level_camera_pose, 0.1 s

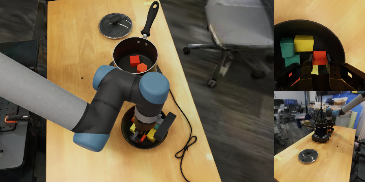R 12 739 204, -11 98 -15, -55 -19 -81, 26. Camera 795, 0 89 46, 100 0 0
R503685301489598485445481419026

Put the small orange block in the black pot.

R504680302489598484445481419000
